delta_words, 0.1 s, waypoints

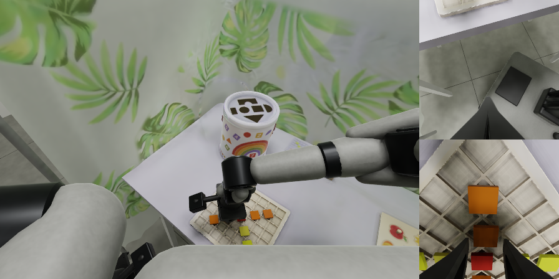R 56 592 264, 0 100 0, -11 0 99, 35. L -130 594 119, 60 71 37, 53 0 -85, 0. Base. Camera 619, 0 72 69, 100 0 0

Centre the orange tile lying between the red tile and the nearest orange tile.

R left 1 down 4 tipaway 0 L down 1 tipaway 0 B500500500
